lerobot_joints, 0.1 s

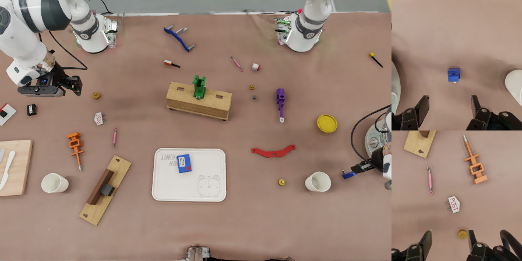R joints 12 -20 -3 -141 -1 122 11, 428 -456 262, 0 0 -100, 0 -100 0, 51. L joints 7 31 1 -97 -1 129 -14, 666 625 119, 0 0 -100, 40 -92 0, 59. Camera 852 20 1050, -33 -2 -94, -1 100 -2
{"right_j1.pos": 11.6, "right_j2.pos": -19.8, "right_j3.pos": -2.5, "right_j4.pos": -141.2, "right_j5.pos": -0.9, "right_j6.pos": 122.5, "right_j7.pos": 11.5, "right_grip.pos": 60, "left_j1.pos": 7.0, "left_j2.pos": 30.5, "left_j3.pos": 0.6, "left_j4.pos": -96.9, "left_j5.pos": -1.0, "left_j6.pos": 128.6, "left_j7.pos": -14.1, "left_grip.pos": 70}

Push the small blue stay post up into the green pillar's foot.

{"right_j1.pos": 11.6, "right_j2.pos": -19.8, "right_j3.pos": -2.5, "right_j4.pos": -141.1, "right_j5.pos": -0.9, "right_j6.pos": 122.5, "right_j7.pos": 11.5, "right_grip.pos": 61, "left_j1.pos": 7.2, "left_j2.pos": 34.7, "left_j3.pos": 0.7, "left_j4.pos": -93.1, "left_j5.pos": -1.7, "left_j6.pos": 129.0, "left_j7.pos": -14.3, "left_grip.pos": 55}
